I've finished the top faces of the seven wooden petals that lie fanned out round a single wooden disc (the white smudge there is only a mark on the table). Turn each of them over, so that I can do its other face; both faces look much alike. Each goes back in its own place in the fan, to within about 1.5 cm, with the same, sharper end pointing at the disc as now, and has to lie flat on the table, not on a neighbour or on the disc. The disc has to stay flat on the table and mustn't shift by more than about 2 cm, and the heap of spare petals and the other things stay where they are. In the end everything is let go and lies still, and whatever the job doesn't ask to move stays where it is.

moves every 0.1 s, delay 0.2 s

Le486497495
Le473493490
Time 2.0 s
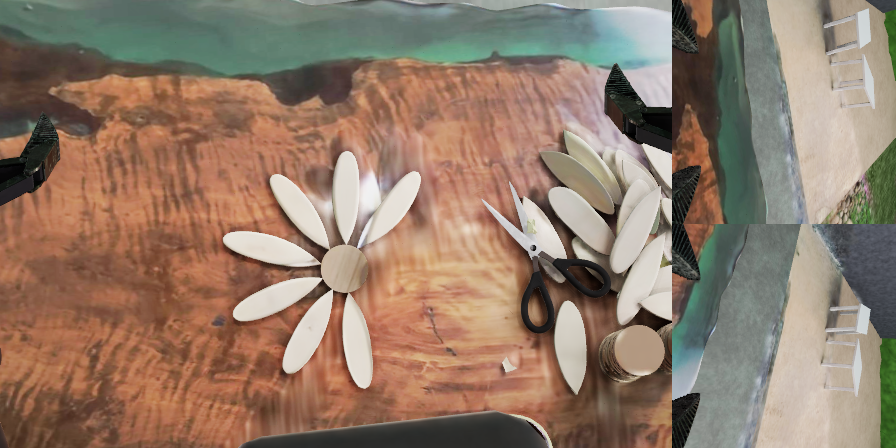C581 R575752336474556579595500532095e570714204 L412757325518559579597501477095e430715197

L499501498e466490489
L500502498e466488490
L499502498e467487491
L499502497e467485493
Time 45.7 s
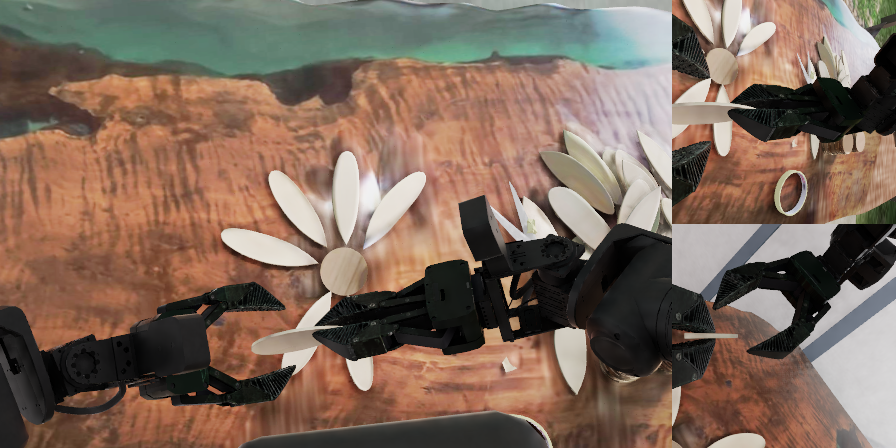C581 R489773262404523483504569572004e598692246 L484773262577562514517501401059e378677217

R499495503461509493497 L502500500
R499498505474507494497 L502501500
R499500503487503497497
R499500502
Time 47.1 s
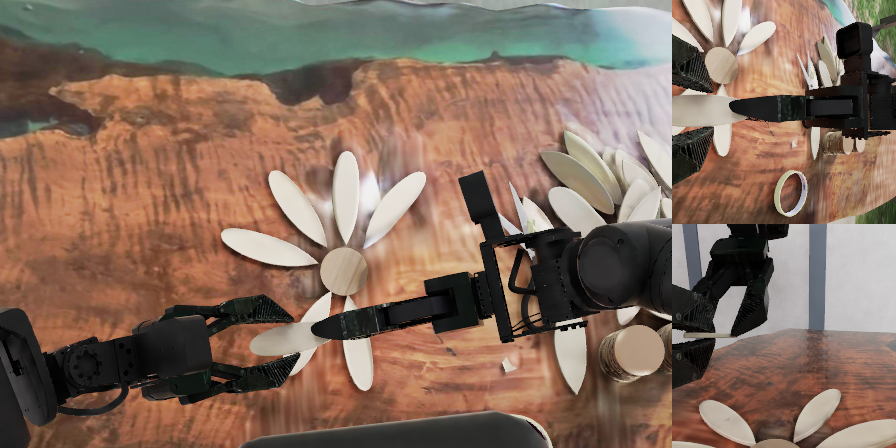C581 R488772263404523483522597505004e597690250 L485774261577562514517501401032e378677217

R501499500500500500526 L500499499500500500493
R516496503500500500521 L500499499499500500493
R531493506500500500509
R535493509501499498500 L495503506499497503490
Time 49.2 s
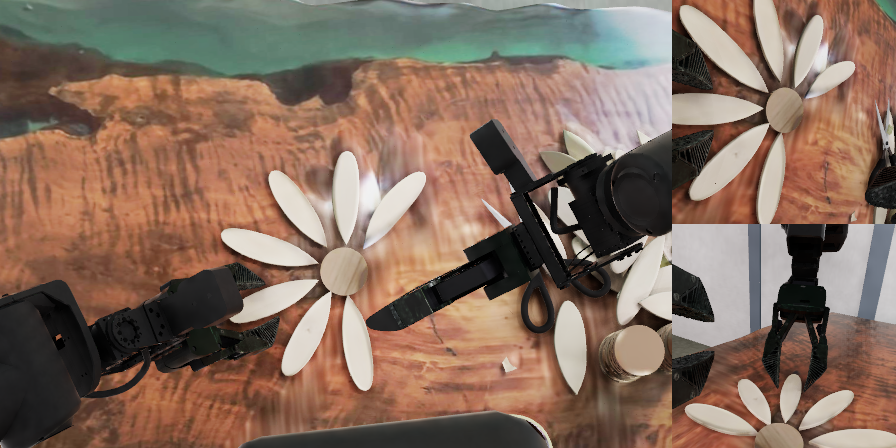C581 R504765264416538462531592523028e602679257 L477796273558578523538499407040e386687221

hold
L500494500
L500487500
R498500499500499499500 L506485495500490501500
R497500499501498498500 L511487491499480502500
R495499498501497499500 L519491479497477501500
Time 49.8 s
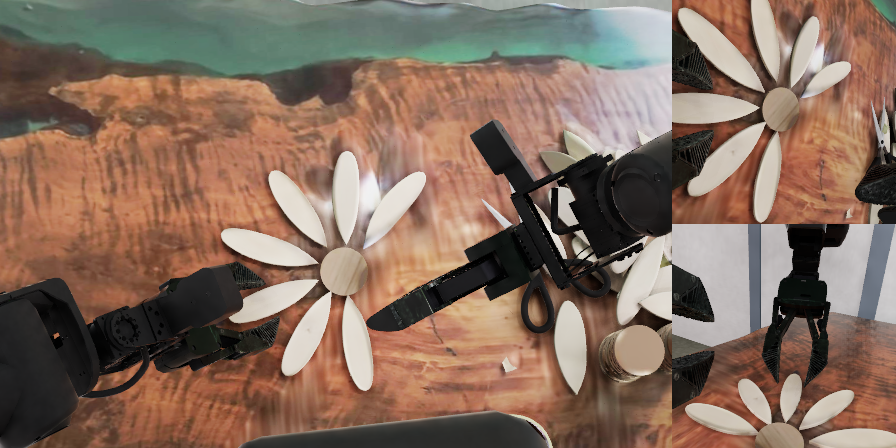C581 R504766264416538462531592524028e602679257 L477793274557578525541500409040e385687220

R494498498501497499500 L520493480498475501500
R494499498501497499500 L522498479497475501500
R494498498501498499500 L521503478497475501500
R495499498 L517505483498480501500
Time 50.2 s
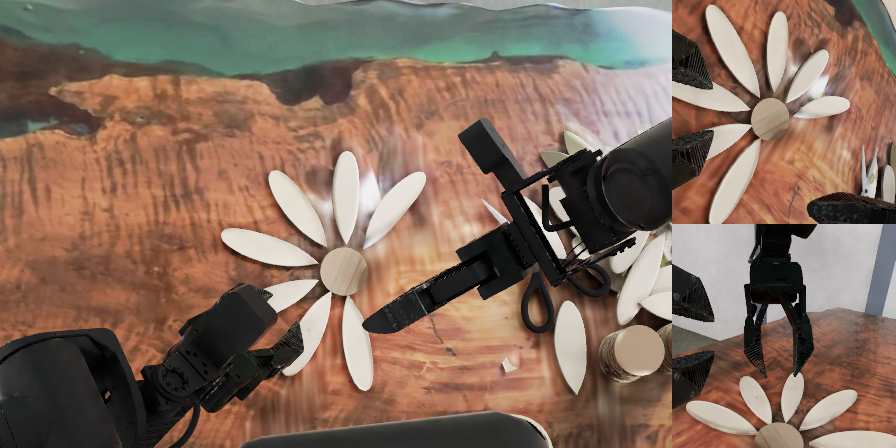C581 R503766263418541460533591526028e601679258 L481790269541581542571501429040e388691215

R496498498500498500500 L514505485497485500500
R497498499 L506503493499492500500
R498498501 L503502496
L499501499
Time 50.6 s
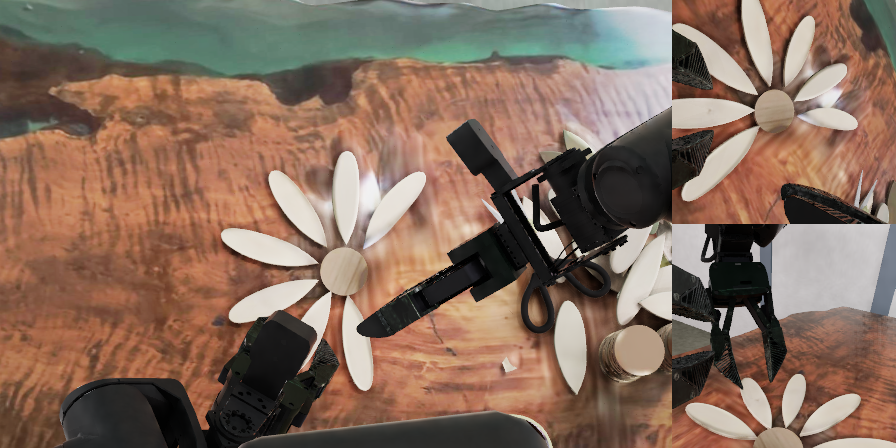C581 R501766262420542458533590528028e600678259 L487791264528583549586500450040e396700209

hold
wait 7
R498500499501500499500 L498507499
R497500499501499499500 L497513498
R497499498 L497516497
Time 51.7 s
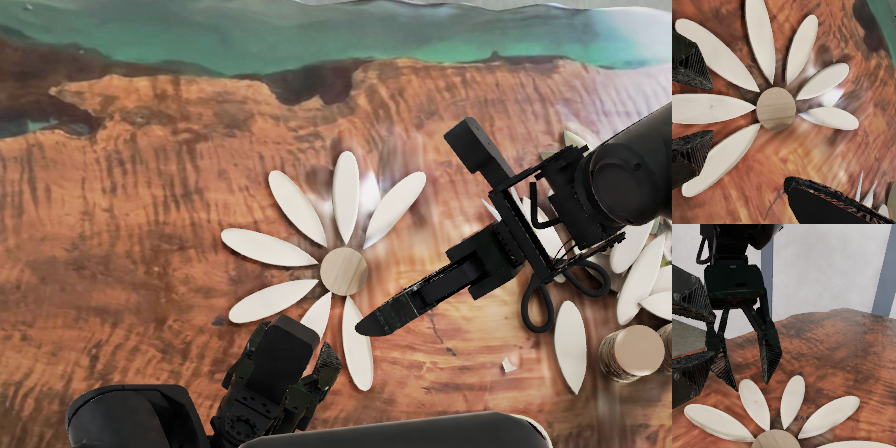C581 R501766263420543458533590528028e599678259 L487791263528582550587500451040e397700208

R497500499501498499500 L499513498
R497501499 L499507499499500500482
R496499499501498499500 L499502499499500500482
R497499498501498499500 L499500498499500500486
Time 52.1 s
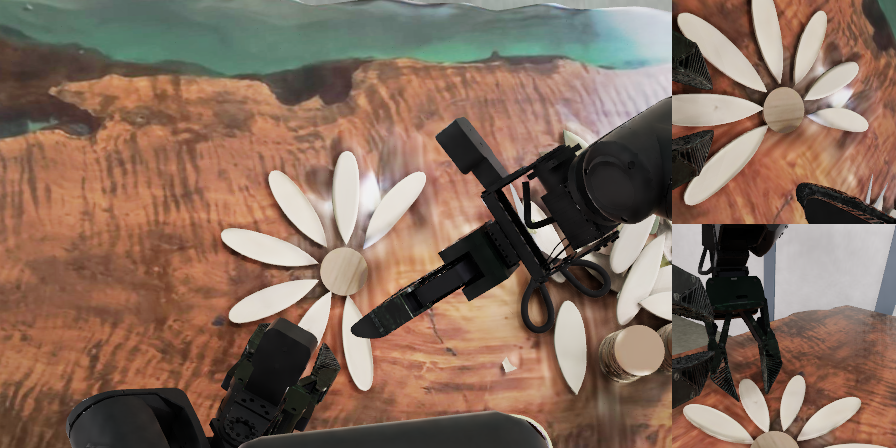C581 R500765262421544457534589530028e599678260 L487796263528582550587500451038e398701207

R496499498501498499500 L498501496499500500493
R496500497 L497492495503503499493
R495500496 L496483495506507497493
R494502495 L494474489509513494490
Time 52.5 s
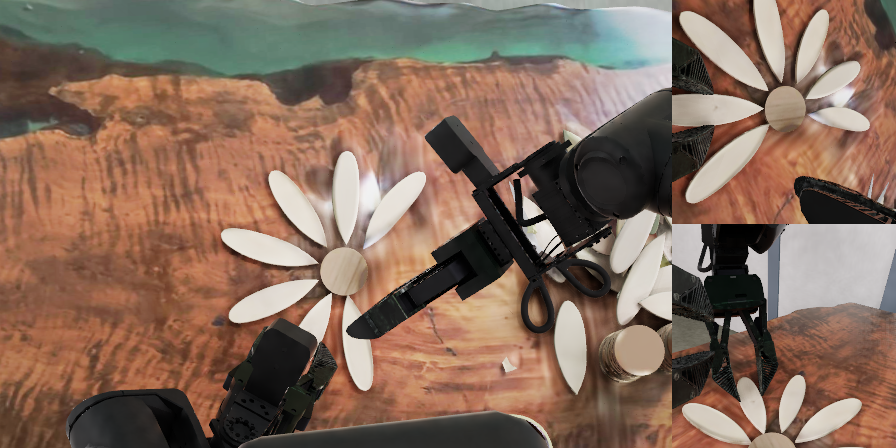C581 R499766262423546456535588531028e598678261 L487795263528582550587500450030e396700207

R492503494 L492469487513516492490
R492504494 L489474481513517492490
R493504494 L489478479513518492490
R494504495 L486485479513517493490
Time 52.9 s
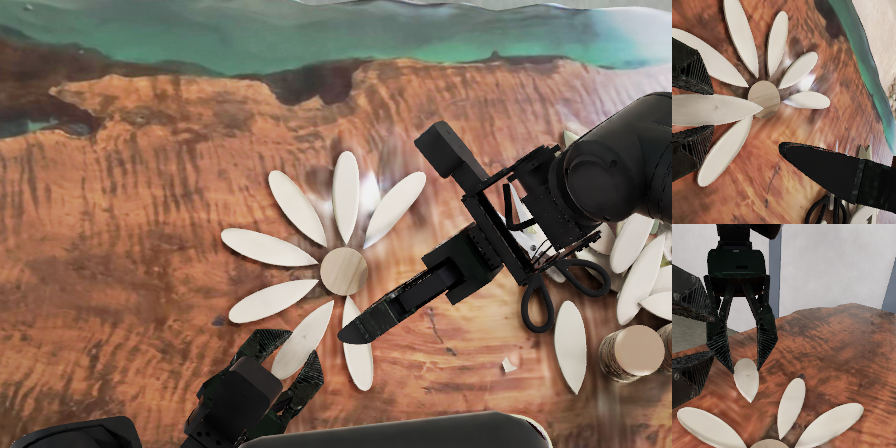C581 R496766261423546455535588532028e596679261 L486783260547569555576501435030e387691204

R494504495 L485490480513517493490
R481511488 L487498484510513495490
R469519480 L488503490506508498490
R471515478 L494503494503504499490
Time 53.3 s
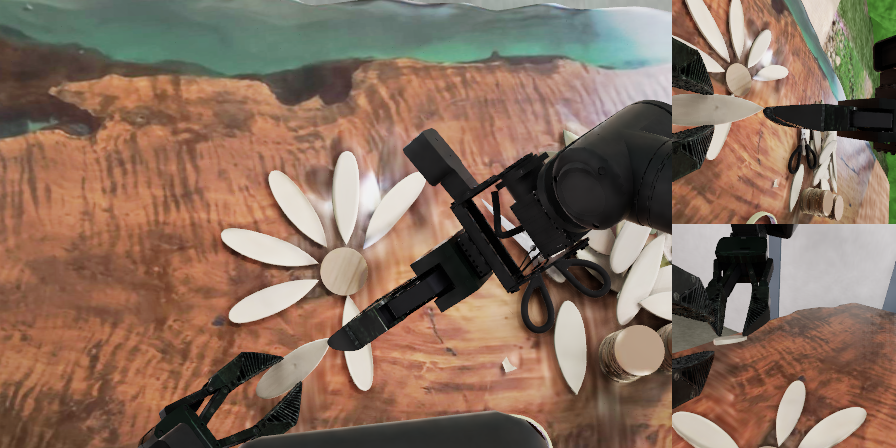C581 R493768259423547456535588532028e594681261 L483775253568550553558507419030e380682202

R481510484 L497503498
R492506494 L498503499
R497502497
hold
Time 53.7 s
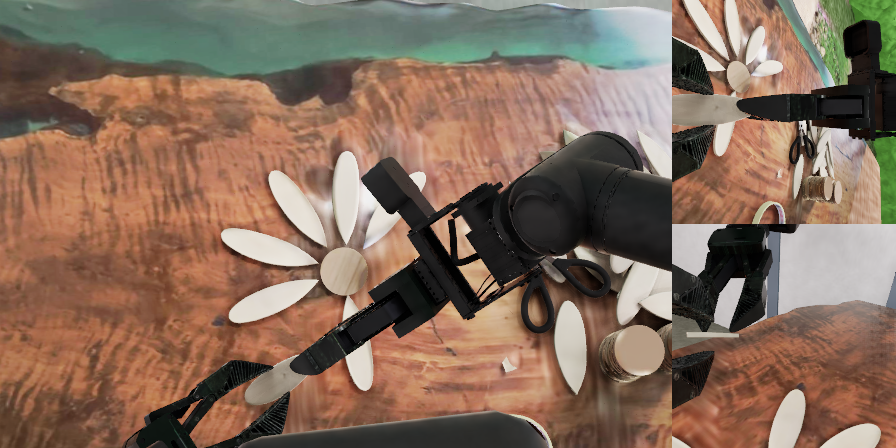C581 R484773253423546455535588532028e589687260 L481776251572546552554509416030e380682202

hold
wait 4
R501500499500500500472
R501500500500500500472
R500501500500500500480
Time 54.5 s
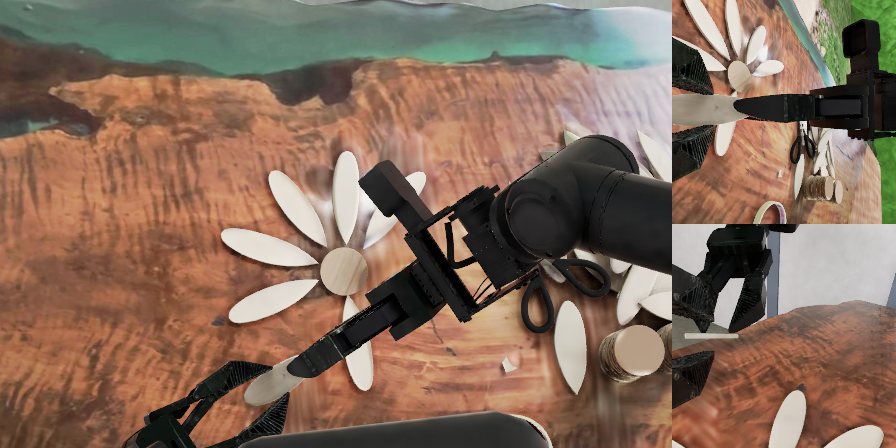C581 R483774253423546455535588532025e588687260 L480776251572547551554509416030e380682202

hold
R500500500515491509500 L500500500500500500531
R500500500530481519500 L500500500500500500531
R501498498539476524497 L501500500500500500524
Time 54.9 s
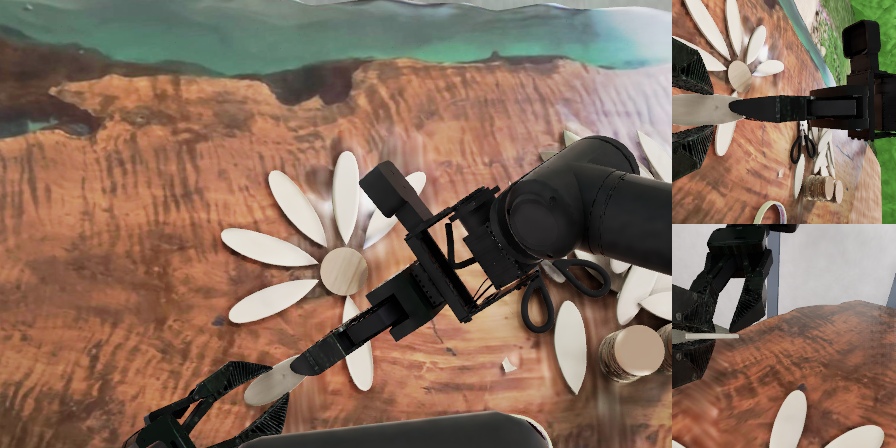C581 R483774253423546456532588537004e589687260 L480776251572547551554509416032e380682202

R502500495541474526497 L501500500500500500510
R503500493542473527497
R504502493542473526497
R505503495542474525497 L501501500
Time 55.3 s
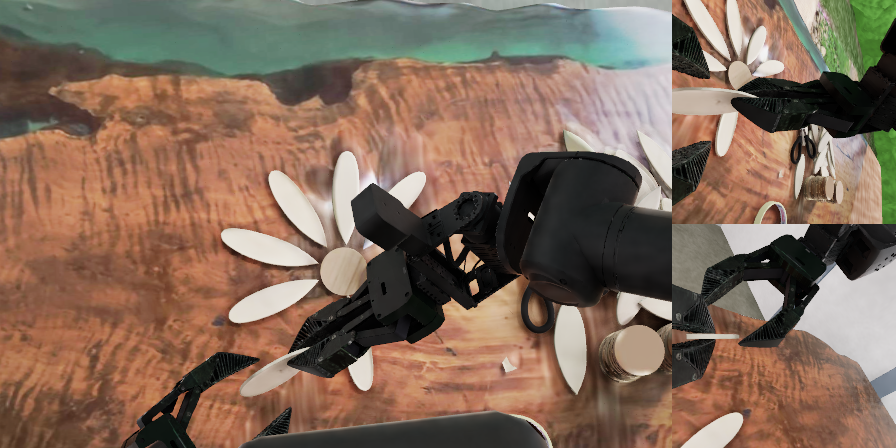C581 R483773255423546456483552584004e593687257 L480776251572547551554509416059e380682202

R503504497542474525497
R501504498542474525497 L500501501
R500503501543473526497 L500502501
R499501503538476524497 L500502501
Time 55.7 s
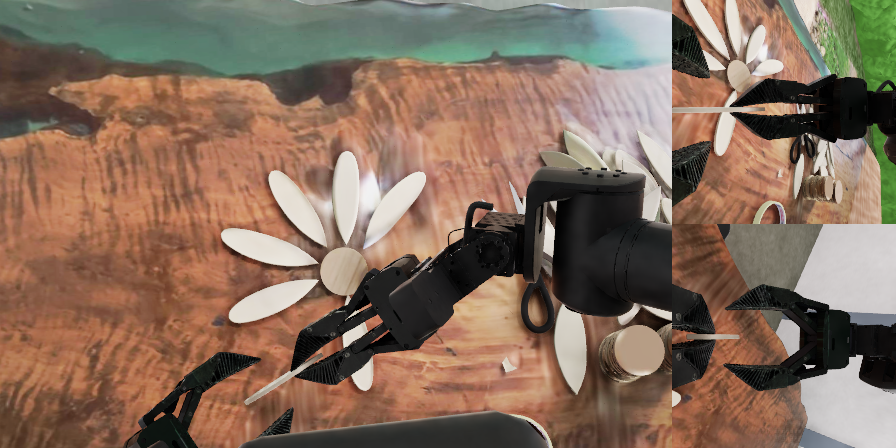C581 R484773253423546456442479579004e591690255 L481776251572546551554509416060e380682202

R499500504524485515497
R497499505523487514497
R499500502521488513497
R497496502524485515497
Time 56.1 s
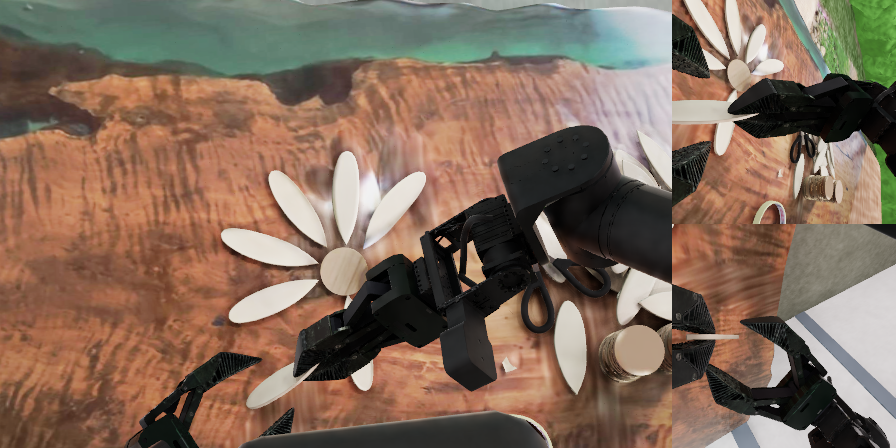C581 R484775253423546456437432537004e586692257 L481776251572547551554509416060e380682202

R498497502520487512497
R498496503524485516497 L500501501
R500499503520488512497
R499497500515490510497
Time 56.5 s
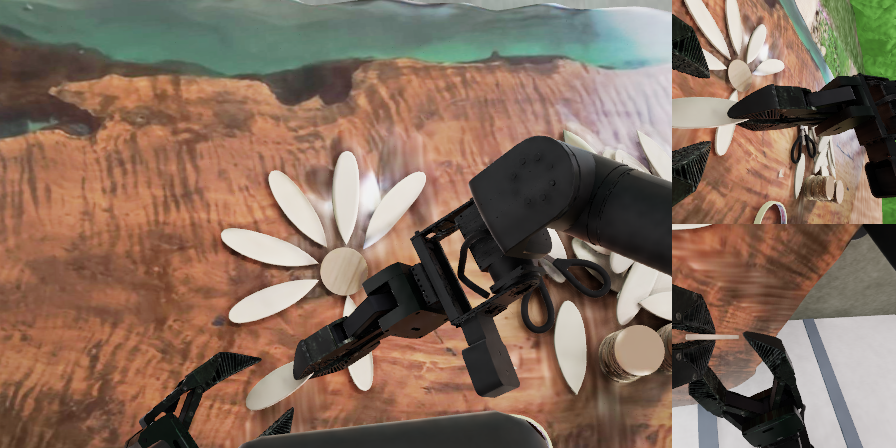C581 R484775253423546455449414499004e586691258 L481777251572547551554509416060e380682202

R499498502518490511497
R501499499511493507497
R502499498502498502497
hold
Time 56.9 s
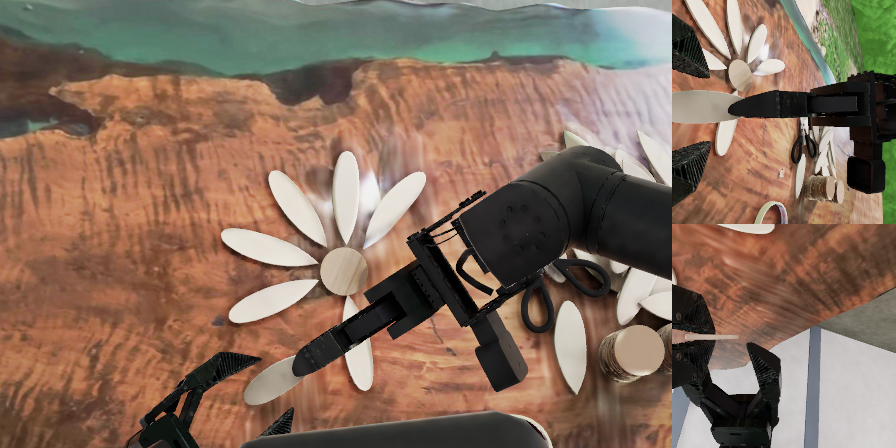C581 R483774253423546456465412470004e588689258 L481777251572547551554509416060e380682202

hold
hold
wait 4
L500501500500500500462
L500501499500500500462
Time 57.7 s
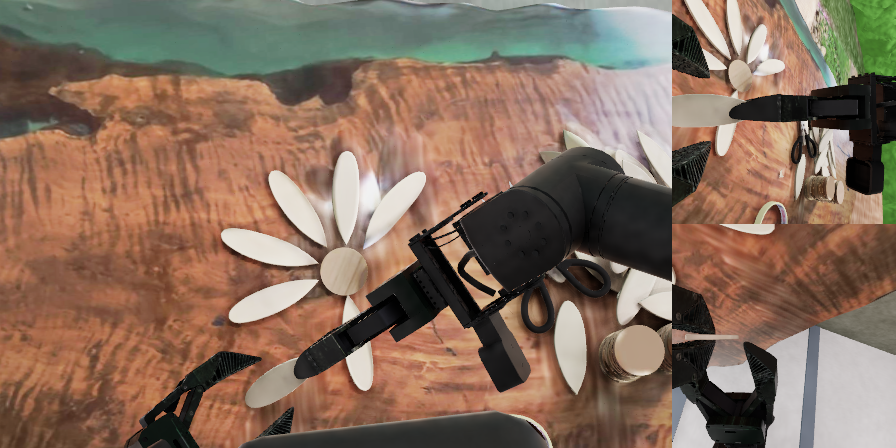C581 R484774253423546455466412469004e589689258 L481777251572547551554509416060e380682202

L501500499500500500470
L501499499500500500488
R500499500500500500526 L501499499500500500493
R500499500500500500526 L500499500500500500493
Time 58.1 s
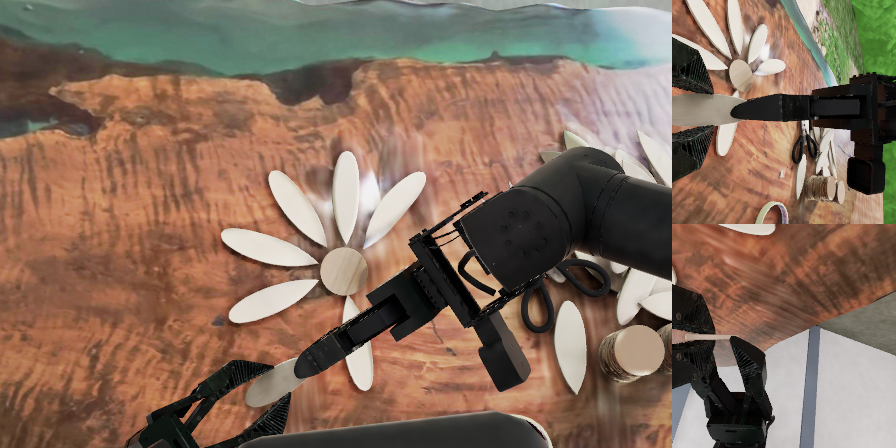C581 R484774253423546455465412468004e589689258 L481777251572547551554509416030e380683202

R512492507500500500521 L500499500500500500493
R523484514500500500509
R526484519 L502501503496496502490
R523485518 L503503507493492504490
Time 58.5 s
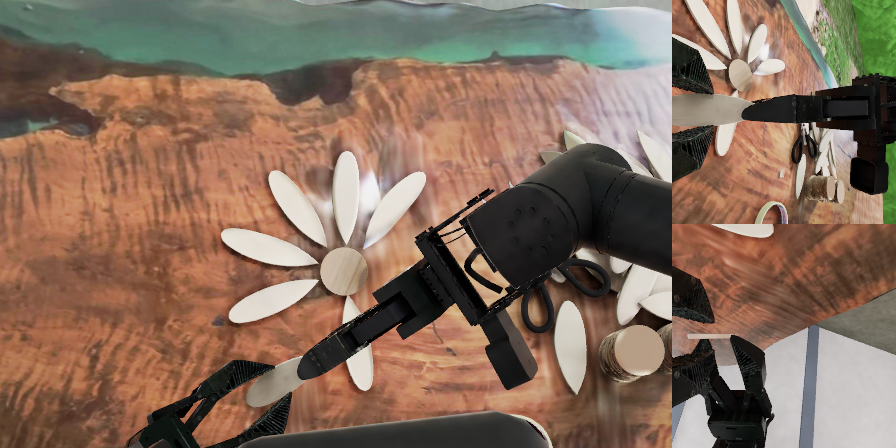C581 R487772254423546455465412469027e591687258 L481777251572547551554509416030e381683202

R524486518499501499500 L507505512490487506490
R528485521497502498500 L509510515487484508490
R527486523497502498500 L514512516486483507490
R527488523497502497500 L512515517487483507490
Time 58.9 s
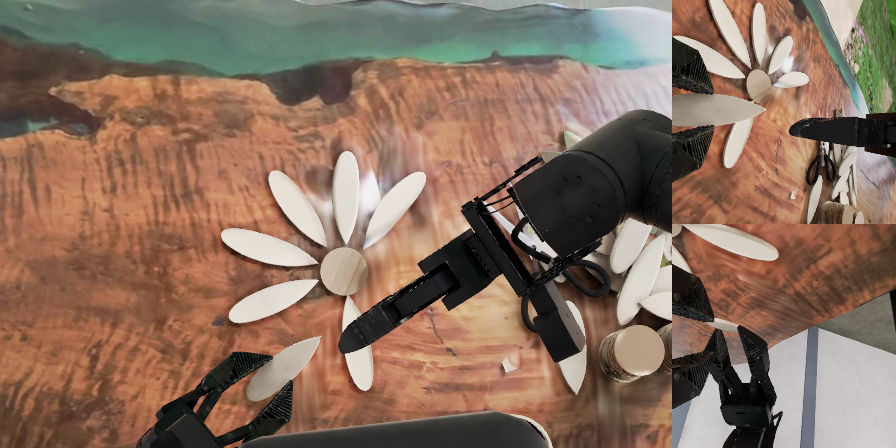C581 R497766261423546455464411471028e597682259 L481781254559560554565504424030e382684202

R527488523496503497500 L511521516487483508490
R529488524496503497500 L510525516487483508490
R523491519497503497500 L508521512491488505490
R516494514498502498500 L504516509494493504490
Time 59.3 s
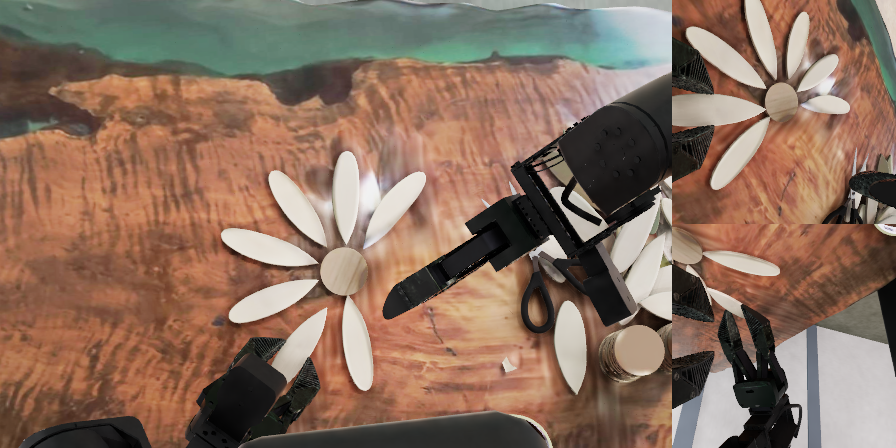C581 R509761269423545454460411478028e600676261 L485791259536578552582500443030e390694204

R507496506 L499509503497497502514
R503500503 L500502503500499500511
L498502500500500501508
L499501499
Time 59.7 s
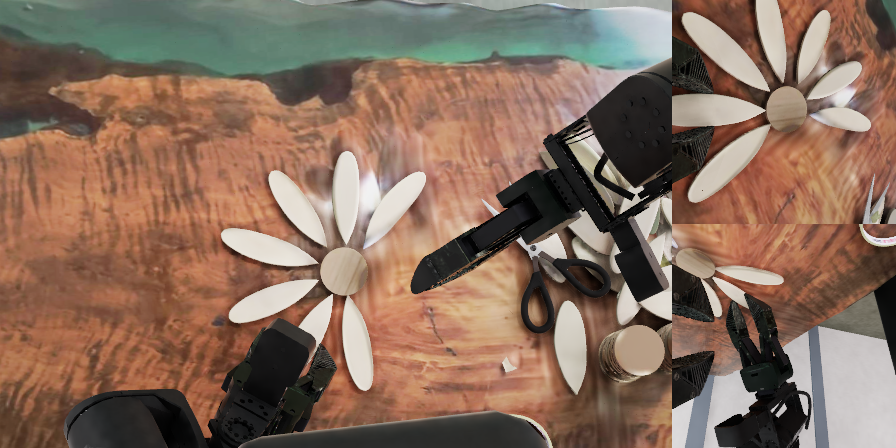C581 R514759273423546455458411481028e601674262 L487796262528583549587499451035e397701206

hold
hold
hold
hold
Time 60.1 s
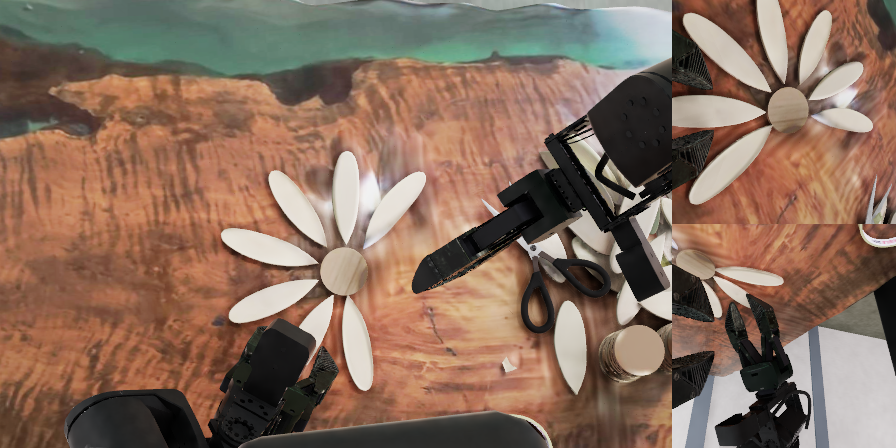C581 R515759273423546455458411481028e600674262 L486796262527583549587500451040e398701206

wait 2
L500493500
L500487500
R501499500 L507486500497490500500
R501499501499501500500 L514488500494480501500
R502498502 L526490496492476500500
R502498502498501500500 L525494496492475500500
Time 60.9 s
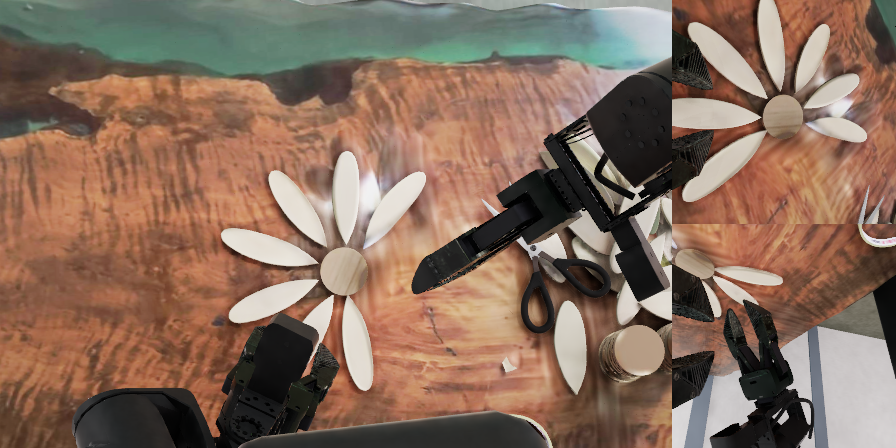C581 R515759273423546455458411482028e600674262 L487792262521585549592500460040e400703205

R502498502 L525501496491474500500
R501499502498501500500 L523505495491474500500
R501499502 L520506495493480500500
R501499502 L514507495494485500500
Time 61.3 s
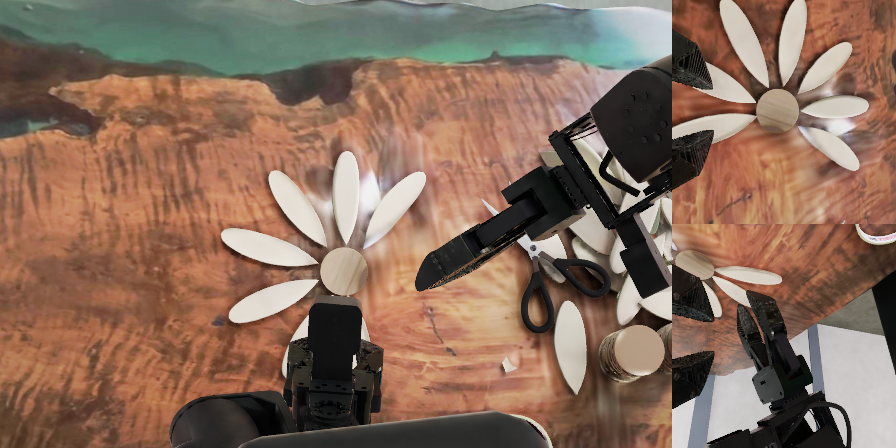C581 R515758274423545455458411484028e600674262 L497790261502590543600499496040e418712200

L506505497497492500500
L502503498
L498502499
L499502499
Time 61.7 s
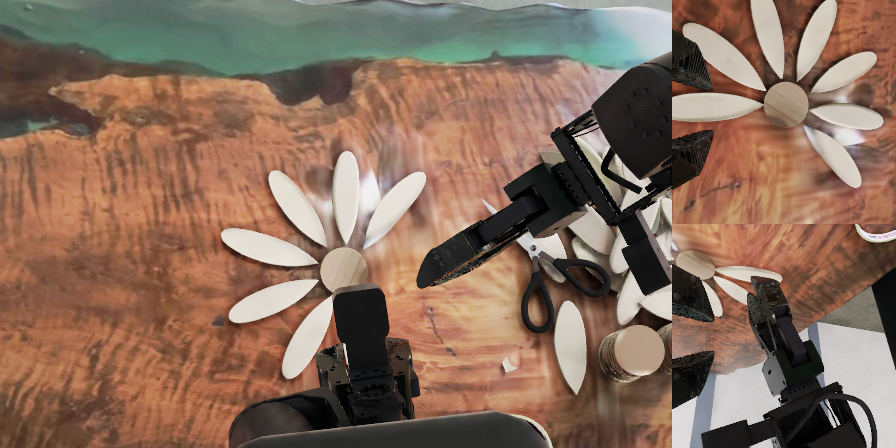C581 R516758274423544455458411485028e600674262 L502791260495593537599500513040e430715197

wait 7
R500500500499501500500 L499507499500499500500
R501500501 L498513498499497500500
R501499501499501500500 L499514497
R501499501499501500500 L501511499
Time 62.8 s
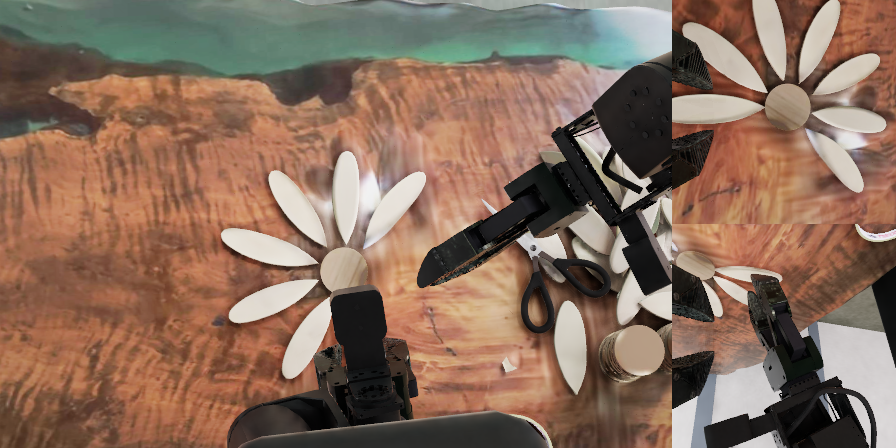C581 R516758275422544455458411486028e600674262 L501794260495593537599500515040e430715197

R501499501498502500500 L500505500500500500482
R501499502 L500500500500500500482
L500498497500501500486
R501499501499501500500 L500498495500501501493
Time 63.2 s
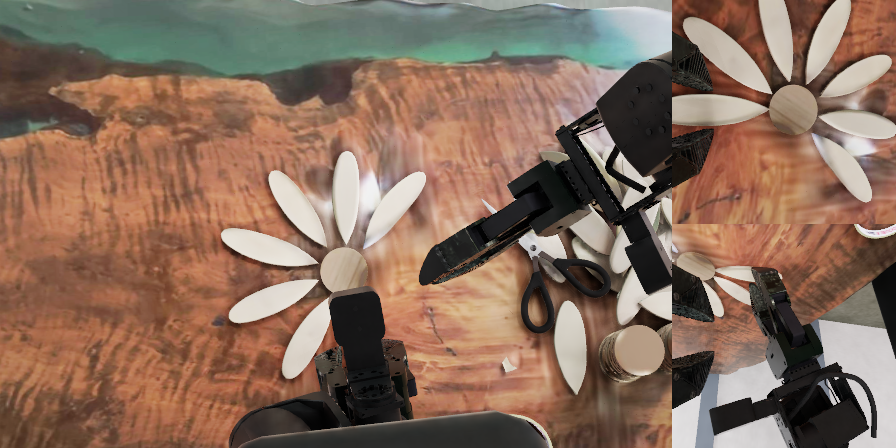C581 R516758275422543455457410488028e600674262 L501796260494593537599500517033e431715197

R499500500 L500490497501506499493
R498500499 L501483499503510497493
R496502498 L498475504506517496490
R494502497 L499470504507523495490
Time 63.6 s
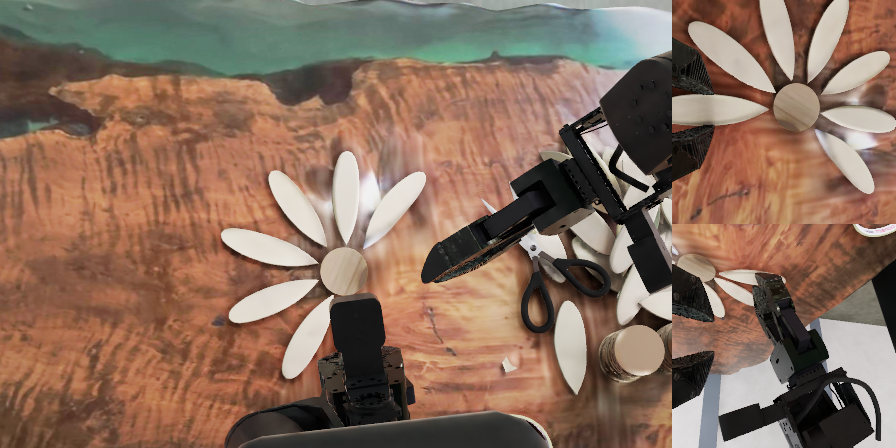C581 R517758275421543456457410490028e600674262 L501794258497592538599499511030e427715197

R493502497 L497470506508524494490
R494502497 L497471507508524494490e457482513
R494501497 L495474506508524495504
R493501497 L495475507509524494500
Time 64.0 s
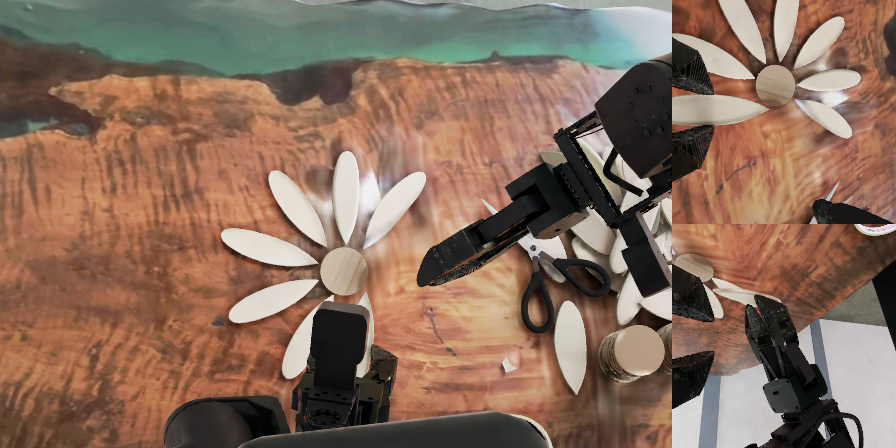C581 R516759274421543456457411490028e599674262 L501783259518588544597490479030e412709201

R493501497 L494478507509524494490
R493501496 L494481506508524495490
R494501496 L494484506508524496490
R493501497 L493485507508523495490
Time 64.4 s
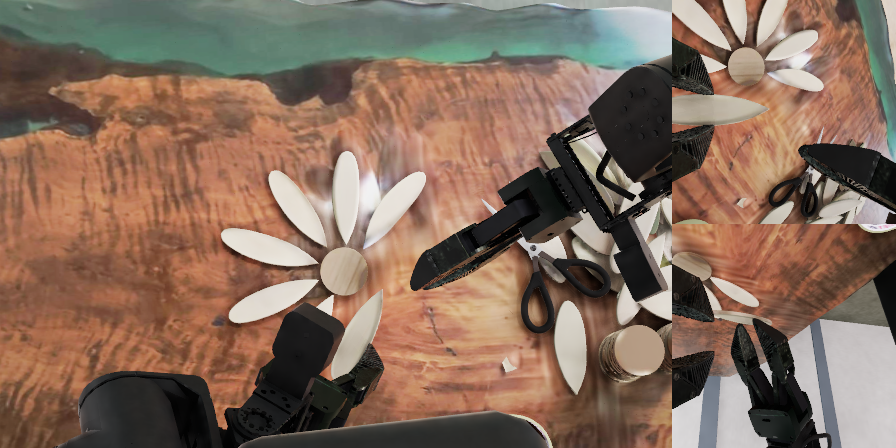C581 R514760274421543456457411490028e599675262 L500774261542580542583485446030e396700208

R493501497 L493488506508523495504
R493501497 L493490506508523495500
R481509489 L494495505506517497490
R468516481 L494499505504511499490
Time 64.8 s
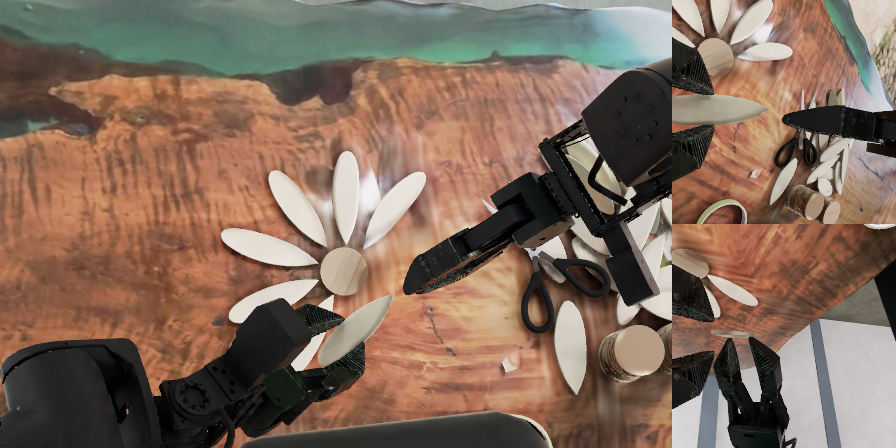C581 R513761273421543456457411490028e598676262 L499768262563571532557486419030e386689213

R470513479 L498500502502505499490
R479508485 L497500503
R489503494 L499501500500500500504
R495500497
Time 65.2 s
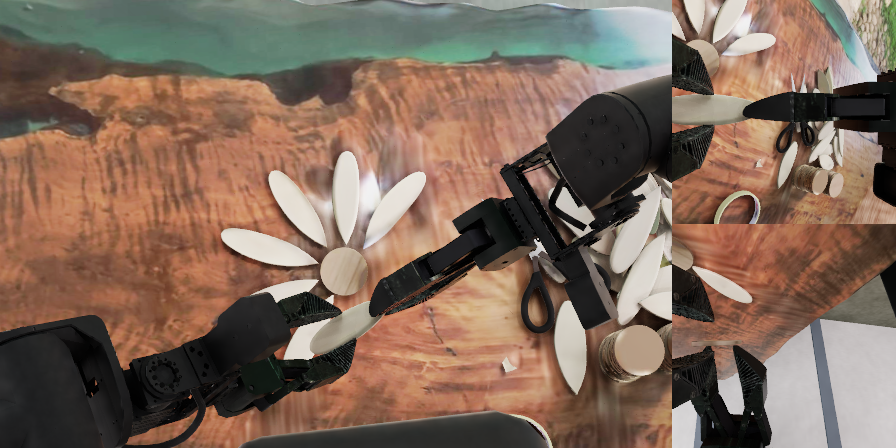C581 R503766268421543456456411489028e595681261 L498767264569568526545489411030e383685215

R498499500 L500500500500500500490
R498499500
R498499500
R498499500 L500500500500500500504
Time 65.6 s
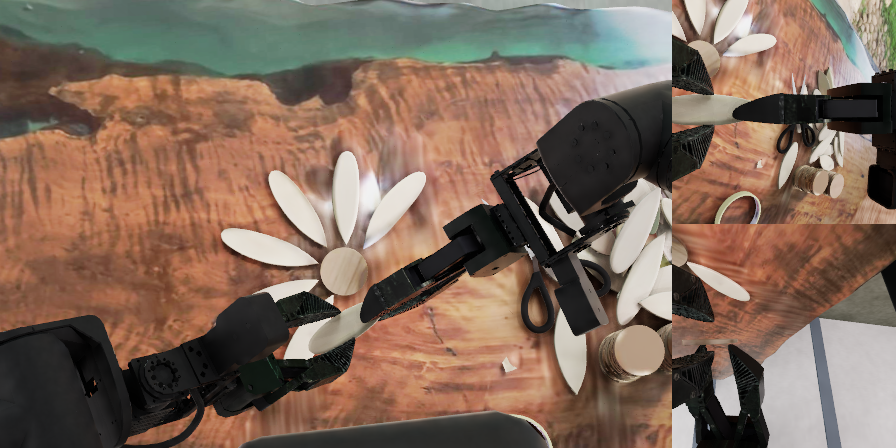C581 R502766267421543456457410490028e594682261 L498767264569568526545489411030e383685215

hold
L500500500500500500490
hold
hold
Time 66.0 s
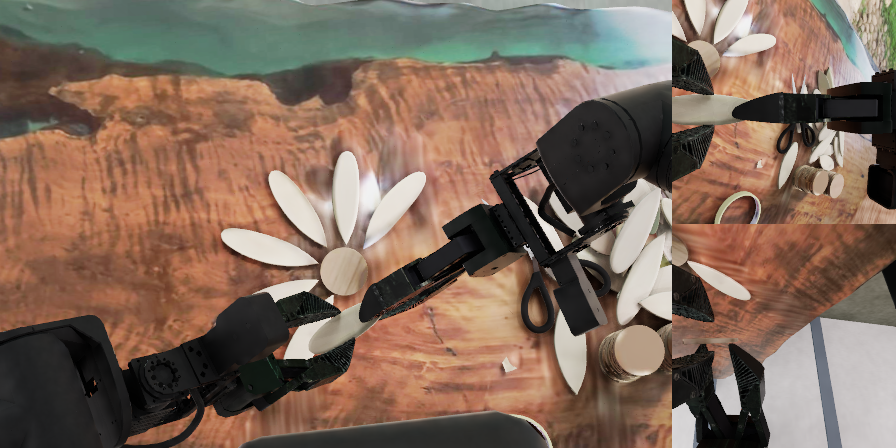C581 R502766267421543456457410490028e594682261 L498767264569568526545489411030e383685215

R499498500500500500472 L500500500500500500504
R499497500500500500472 L500500500500500500490
R500498500500500500480 L500500500500500500493
L500500500500500500494
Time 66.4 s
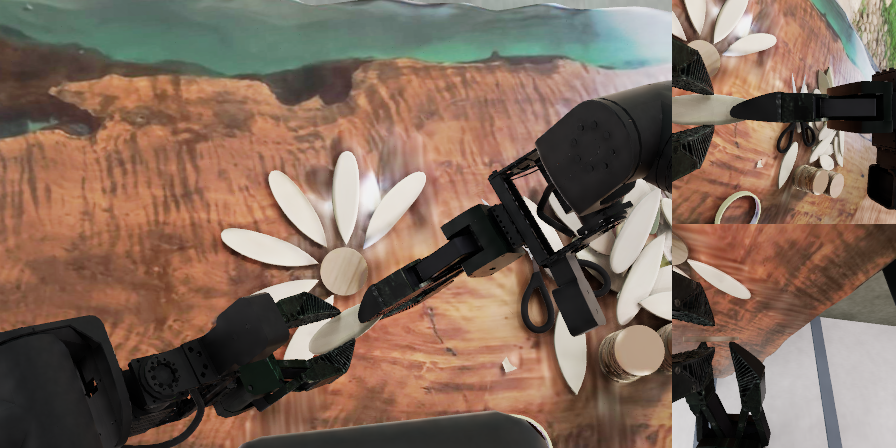C581 R501766267421543456457410490012e594682261 L498767264569568526545489411030e383685215

R501500500484508491500 L500500500500500500531
R501500500469517481500 L500500500500500500531
R500502502461522476497 L499500501500500500524
R502503500455525472497 L500501501500500500510
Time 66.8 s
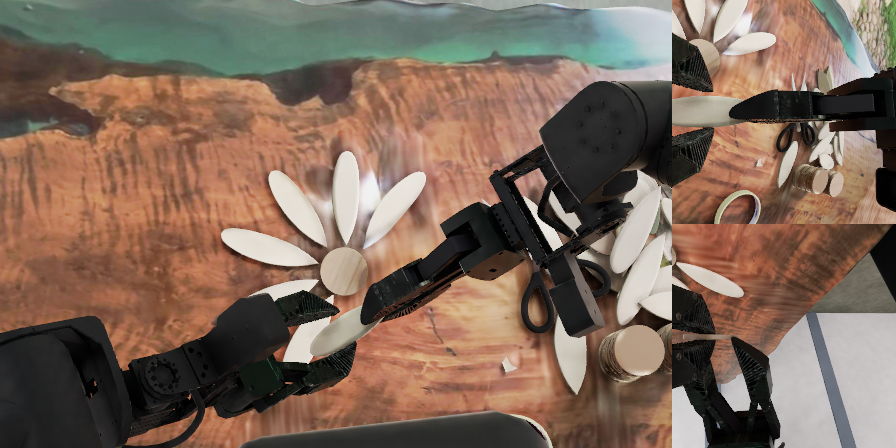C581 R501765266421542456449414508004e593682262 L498767263569567526545489411043e383685215

R503505499454525472497
R507505499458521475497
R511504498449525470497
R511505495442529465497e526479499
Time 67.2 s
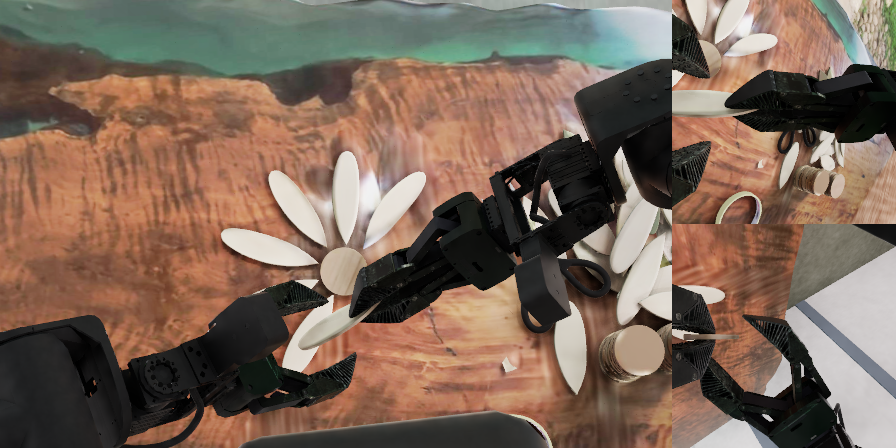C581 R498764267420542458440440553004e591684262 L498768264569568526545489411060e383685215

R510502491435531463497e528474500 L501500500
R510498486432532463497e523474502
R508495484434531465497e515476505 L501501500
R505493486438530467497e505481509
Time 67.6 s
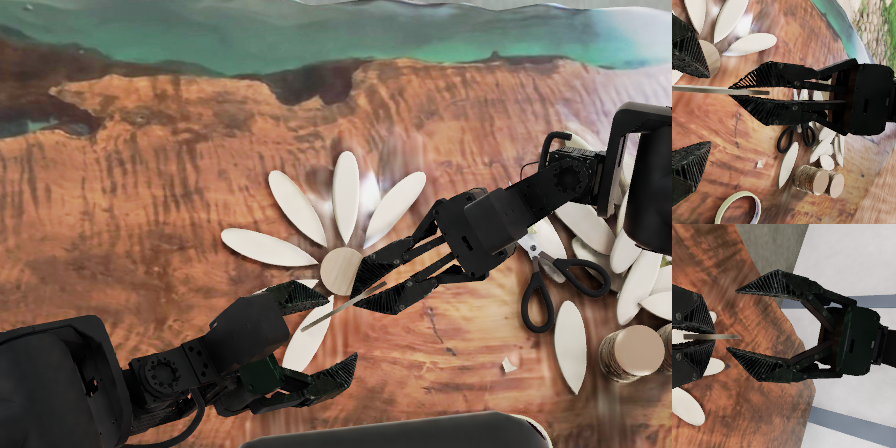C581 R500767270420545459457505590004e597679261 L498768264569567526545489411060e383685215

R502493489442529468497
R500493494447527470497 L501501500
R498494500453524473497
R499498505468517480497
